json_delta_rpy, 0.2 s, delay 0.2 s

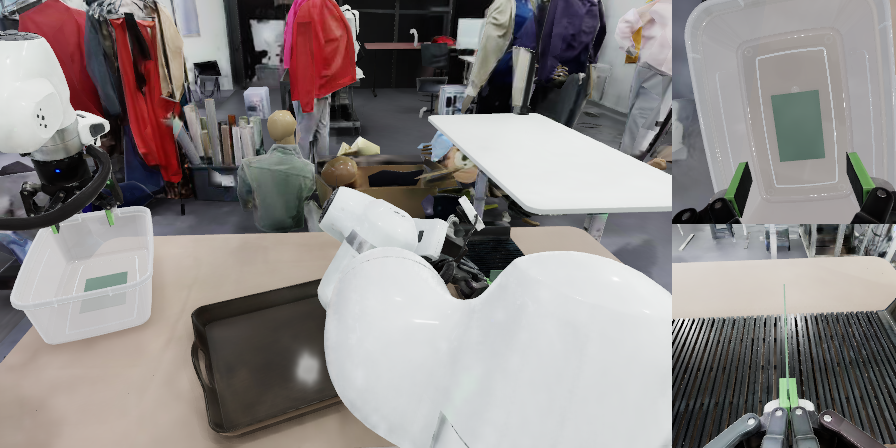R 496 -273 63, 0 -87 -50, -100 0 1, 2. L 599 477 153, 23 8 -97, 33 -94 0, 87. Camera -135 33 533, 89 -3 -46, -4 -100 0

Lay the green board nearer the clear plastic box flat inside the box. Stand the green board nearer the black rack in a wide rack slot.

{"right": {"position": {"x": 0.4, "y": 0.6, "z": 1.6}, "rotation": {"roll": -0.2, "pitch": -0.2, "yaw": 0.1}, "grip": 0.62}}
